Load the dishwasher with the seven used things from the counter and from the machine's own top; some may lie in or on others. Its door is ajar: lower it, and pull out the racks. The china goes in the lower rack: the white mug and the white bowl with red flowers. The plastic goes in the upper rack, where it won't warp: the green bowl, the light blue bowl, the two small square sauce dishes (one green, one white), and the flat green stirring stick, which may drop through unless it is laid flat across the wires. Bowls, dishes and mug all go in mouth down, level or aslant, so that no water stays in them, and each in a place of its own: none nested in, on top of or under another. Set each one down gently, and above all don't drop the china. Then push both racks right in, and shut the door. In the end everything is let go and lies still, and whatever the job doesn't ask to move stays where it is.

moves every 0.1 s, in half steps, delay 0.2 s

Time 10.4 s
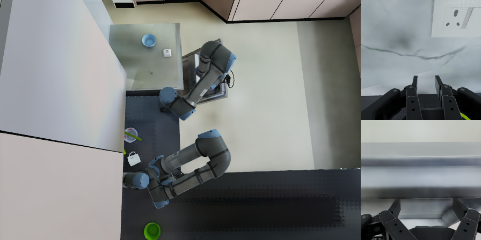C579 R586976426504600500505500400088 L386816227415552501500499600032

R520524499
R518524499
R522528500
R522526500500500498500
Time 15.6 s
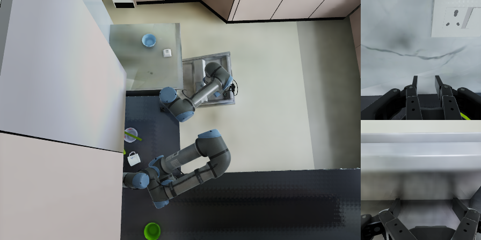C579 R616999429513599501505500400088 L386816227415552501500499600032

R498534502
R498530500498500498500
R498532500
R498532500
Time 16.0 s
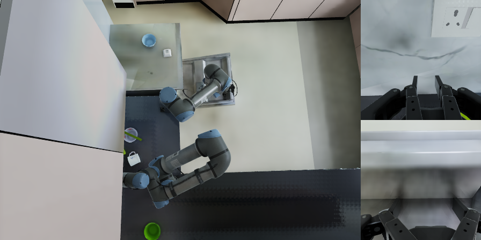C579 R616999429513599501505500400088 L386816227415552501500499600032

R498536500
R496536500
R496536500
R496530500
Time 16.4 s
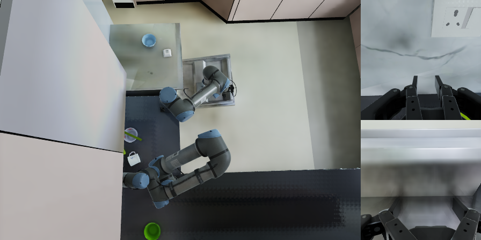C579 R617999430514599500504500400088 L386816227415552501500499600032

R498530498500500498500
R500532498
R500536498
R500536498
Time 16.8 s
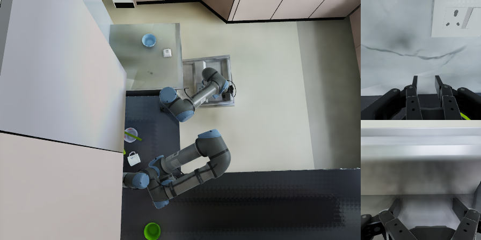C579 R617999430515599501504500400088 L386816227415552501500499600032

R500532498
R500532496
R500534496
R498534496500500498500
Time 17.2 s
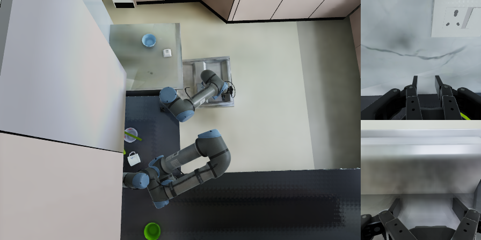C579 R617999430516599501504500400088 L386816227415552501500499600032

R498532496
R498528496
R498524498
R498522498
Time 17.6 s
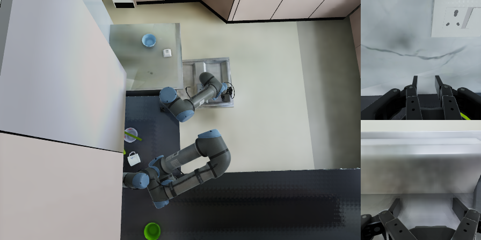C579 R618999430517599501504500400088 L386816227415552501500499600032

R498520498
R498520496
R496516496
R492514495
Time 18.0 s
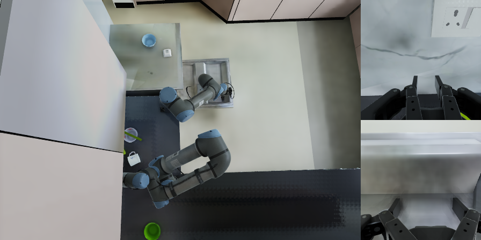C579 R618999430517599501504500400088 L386816227415552501500499600032

R490512495
R486512495
R486512497
R486510497
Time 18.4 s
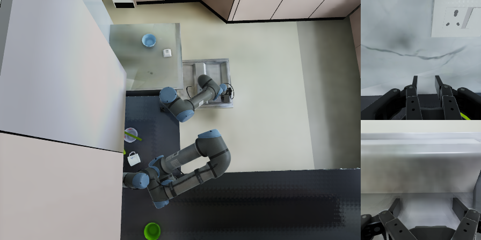C579 R617999430517599501504500400088 L386816227415552501500499600032

R488510497
R490508497
R488508495
R488508495
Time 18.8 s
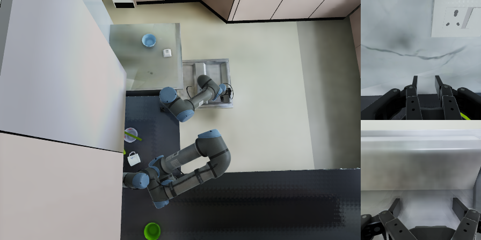C579 R616999430517599501504500400088 L386816227415552501500499600032

R488508495
R488506497
R488506497
R490506497
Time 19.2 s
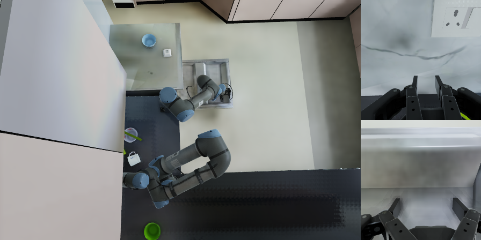C579 R615999430517599501504500400088 L386816227415552501500499600032

R492504497
R490504497
R490506497
R492504497500500500500
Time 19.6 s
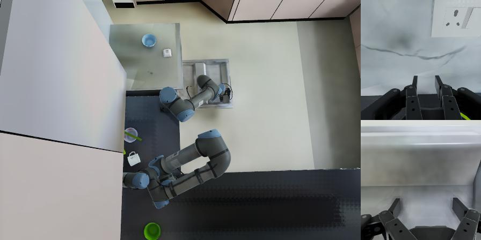C579 R614999430517599501504500400088 L386816227415552501500499600032

R492504497
R490504497
R492504497
R492504499
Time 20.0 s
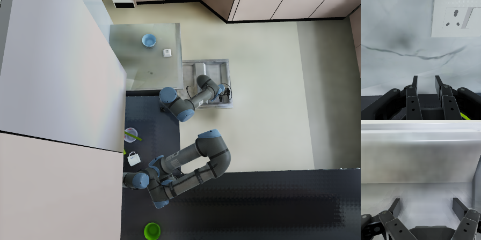C579 R613999430517599501504500400088 L386816227415552501500499600032

R492504497
R494504498
R494504498
R496504498
R496504498
R496504498
R496502498
R496502498
R496502498
R496502498
R496502498
R496502498
R496502498
R496502498
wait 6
R496490500
R496478500
R496468502
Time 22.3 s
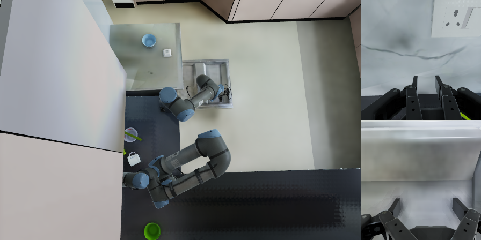C579 R612999429517599501504500400088 L386816227415552501500499600032

R502476504
R498478504
R498474504
R494466504
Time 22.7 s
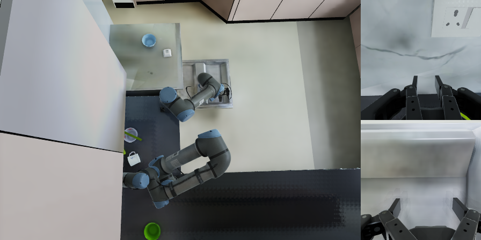C579 R611999429517599501504500400088 L386816227415552501500499600032

R494466504
R494466502
R496466502
R498472502
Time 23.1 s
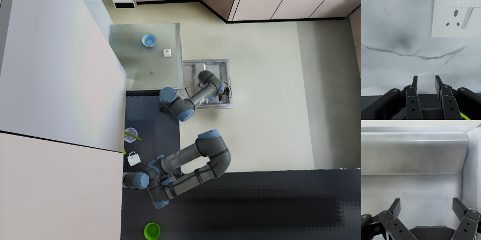C579 R610999429517599501504500400088 L386816227415552501500499600032

R500484504
R502494504
R502498504
R502498502
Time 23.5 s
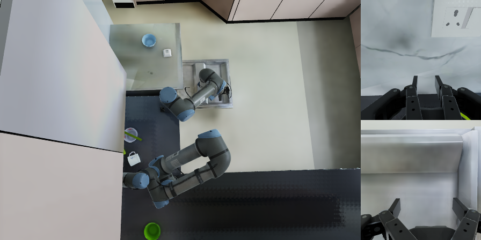C579 R609999429517599501504500400088 L386816227415552501500499600032

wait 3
R493484519501506508500
R468444556504518530500
R439404586504530548500
R438400576503530546500
R465444539500516524500
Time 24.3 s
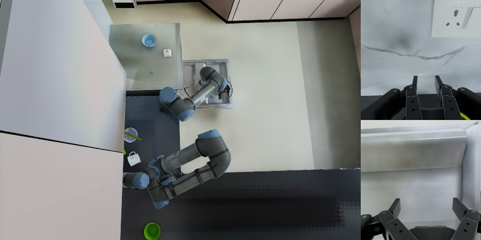C579 R605999435506600501497501400088 L386816227415552501500499600032

R489484509499504508500
hold
R496502498
hold
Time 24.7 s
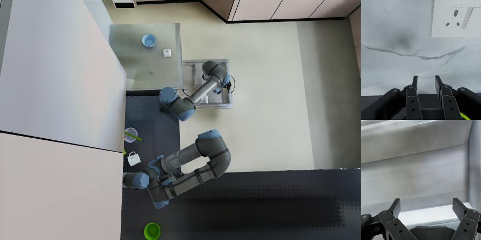C579 R600999442491600502488501401088 L386816227415552501500499600032

hold
R484500499500502504500
R444492496497508518500
R388476492491518535500
R334448488482528553500
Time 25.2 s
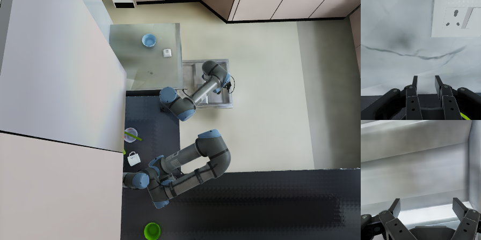C579 R598999442489599502487500401088 L386816227415552501500499600032

R291418478473538566500
R260382468462548575500
R246346459450556578500
R248312457438558580500
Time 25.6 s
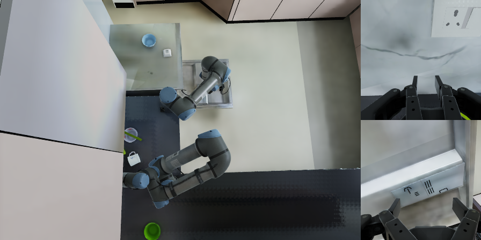C579 R566999438455589495471481406088 L386816227415552501500499600032

R264288458426560577500
R290278464421558570500
R322284471417552562500
R357304479422546554500
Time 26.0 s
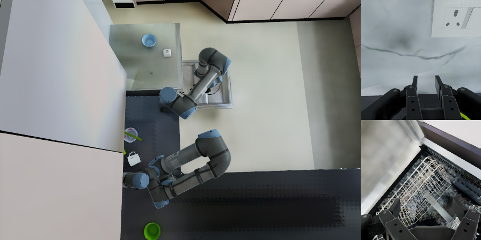C579 R521999431416553490463430438088 L386816227415552501500499600032

R391336486431538543500
R422376492443528532500
R454424497465516517500
R482466499483506509500
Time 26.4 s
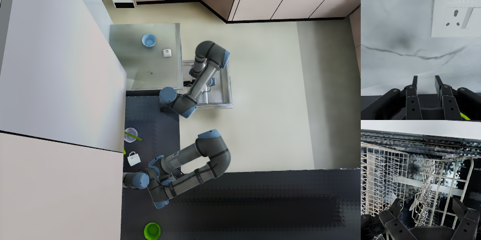C579 R496967427402519500481403488088 L386816227415552501500499600032

R496492500
hold
hold
hold
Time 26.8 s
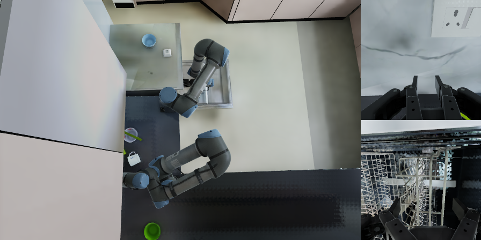C579 R492960426401514502486401500088 L386816227415552501500499600032

hold
R488502499
R476504500
R466504499
R478502500
R480502501
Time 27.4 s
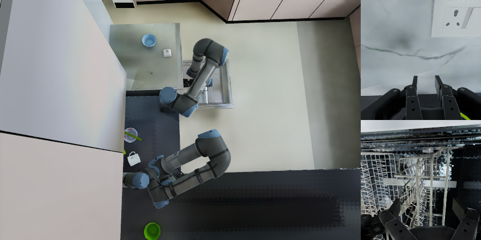C579 R489960426401514502486401500088 L386816227415552501500499600032

R476504500
R470504500
R472504498
R472502500
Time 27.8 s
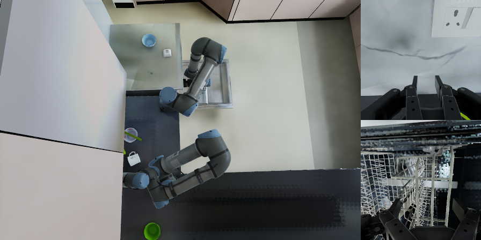C579 R485961427401514502486401500088 L386816227415552501500499600032

R476504498
R480502501
R492504499
R496502500
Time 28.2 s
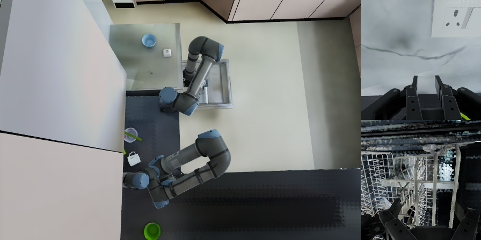C579 R480961427401514502486401500088 L386816227415552501500499600032

R502504498
R504504498
R512504499500500498500
R518504499500500494500
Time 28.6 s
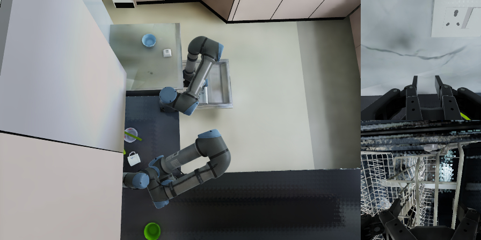C579 R480962427401514502486401500088 L386816227415552501500499600032

R524504500501500492500
R524504500501500490500
R528504500501500488500
R532504500501500484500
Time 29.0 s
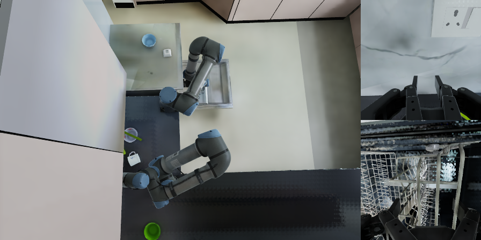C579 R483963427401517503483401500088 L386816227415552501500499600032

R500500500500500500500
R500500500
R480496501499500510500
hold
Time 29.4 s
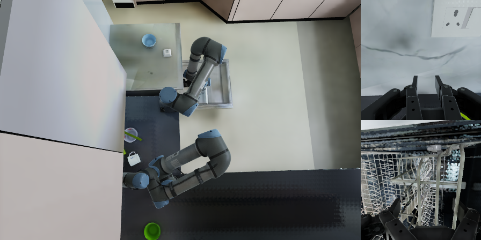C579 R485963427402520503480402500088 L386816227415552501500499600032

hold
hold
hold
hold
